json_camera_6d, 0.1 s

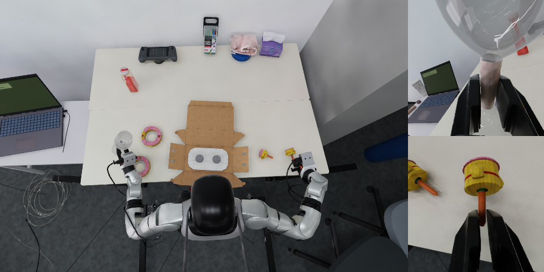R 416 114 956, -17 -42 89, 97 -22 8, 7. L -367 40 913, -41 -89 20, 81 -25 53, 14. Camera 1016, 0 -31 -95
{"right": {"position": [0.416, 0.114, 0.956], "rotation": [-0.160, -0.883, -0.441, 0.972, -0.218, 0.084], "gripper": 0.007}, "left": {"position": [-0.367, 0.040, 0.913], "rotation": [0.423, -0.379, -0.823, 0.810, -0.248, 0.531], "gripper": 0.014}}

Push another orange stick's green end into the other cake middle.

{"right": {"position": [0.418, 0.125, 0.970], "rotation": [-0.161, -0.893, -0.419, 0.974, -0.212, 0.078], "gripper": 0.000}, "left": {"position": [-0.398, 0.059, 0.914], "rotation": [0.291, -0.393, -0.872, 0.835, -0.341, 0.432], "gripper": 0.000}}
